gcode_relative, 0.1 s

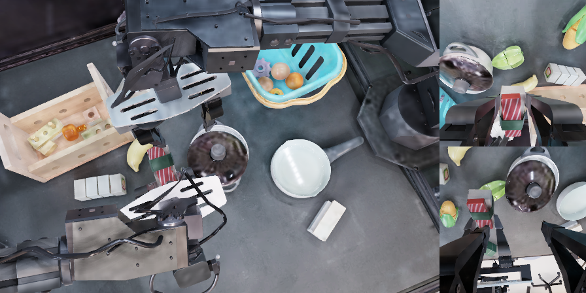R 72 -12 212, -12 -4 -99, 0 -100 4, 60. L 26 38 134, 44 0 -90, -1 100 0, 35. Camera -97 -1 704, 25 -10 -96, -35 -94 1

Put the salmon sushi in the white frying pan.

T1 G91 G1 X0.3 Y-0.1 Z-0.3 A0.0 B0.0 C0.0 S58.4
T2 G91 G1 X1.9 Y-10.7 Z1.9 A0.0 B0.0 C0.0 S0.0
